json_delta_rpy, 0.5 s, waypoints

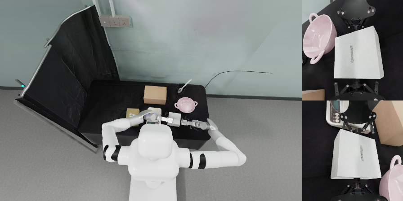R 407 -230 47, 39 65 -65, 88 -7 46, 0. L 422 -105 49, 32 -63 -71, -88 8 -47, 0. Camera -150 8 1377, 49 3 -87, 9 -100 1

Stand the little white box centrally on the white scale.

{"right": {"position": {"x": 2.6, "y": 4.6, "z": 36.8}, "rotation": {"roll": 0.5, "pitch": -0.6, "yaw": 0.2}}, "left": {"position": {"x": -0.1, "y": -1.7, "z": 35.4}, "rotation": {"roll": -0.8, "pitch": -0.1, "yaw": -0.4}}}
